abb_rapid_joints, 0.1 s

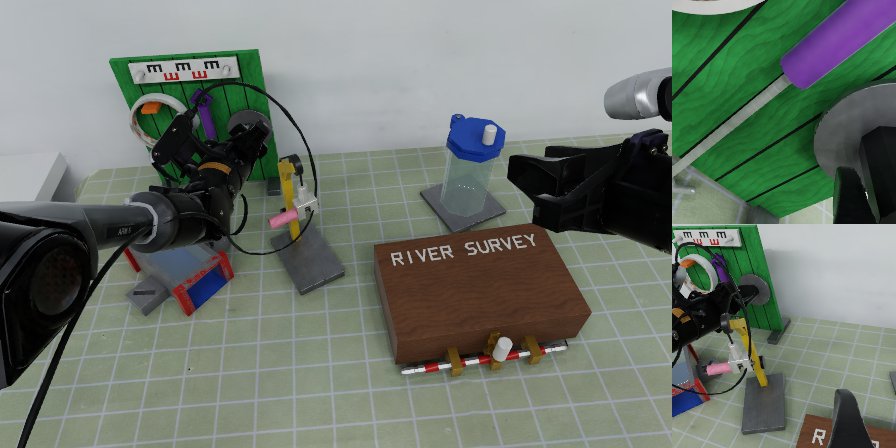R joints 30 62 -45 -3 8 13, 319 -126 310, 80 48 -36, 44 -88 -20, 38. L joints -14 124 -75 -18 -31 -36, 588 188 134, 95 -10 -29, 14 -72 69, 39. Camera 18 34 588, 66 3 -75, -1 -100 -5
T_ROB_R: MoveAbsJ [29.7,62.2,-45.3,-2.7,7.8,12.7], vmax, fine, tool0;
T_ROB_R: g_MoveTo 37.5;
T_ROB_L: MoveAbsJ [-13.9,124.0,-74.6,-18.2,-30.5,-35.6], vmax, fine, tool0;
T_ROB_L: g_MoveTo 39.2;

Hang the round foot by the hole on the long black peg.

T_ROB_R: g_MoveTo 38.4;
T_ROB_L: MoveAbsJ [-14.9,115.2,-63.4,-18.3,-34.0,-36.2], vmax, fine, tool0;
T_ROB_L: g_MoveTo 40.1;
